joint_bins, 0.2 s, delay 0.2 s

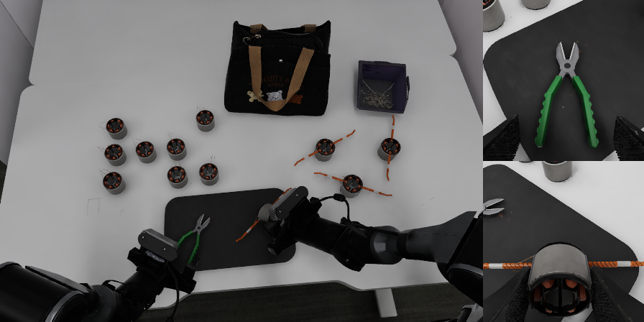R joints 44 105 -33 3 -25 3, 267 -18 64, 50 55 -67, 68 -73 -10, 46. L joints -28 93 -1 5 -44 1, 210 184 41, 58 -38 -72, -54 -84 0, 72. Camera -3 56 897, 44 -2 -90, -7 -100 -1

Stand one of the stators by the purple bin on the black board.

130 139 126 127 109 124 1 128 128 128 128 128 128 183
